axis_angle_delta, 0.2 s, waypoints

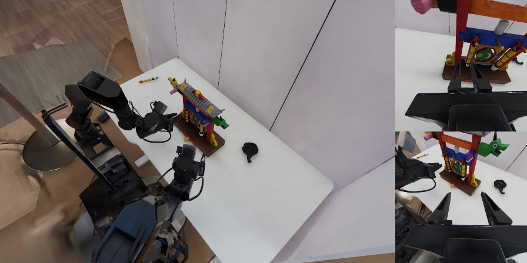R 260 -177 213, 73 56 -39, 61 -80 -1, 69. L 353 58 139, 96 4 -28, 7 -99 10, 24. Camera 30 -471 900, 37 43 -82, 76 -65 0

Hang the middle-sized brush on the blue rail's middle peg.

right position: 0.1 -0.3 0.2; rotation: 0.29 -0.91 -0.29 0.3; gripper: 7.0
left position: 0.3 5.0 0.0; rotation: -0.69 0.14 0.71 17.6; gripper: 2.8
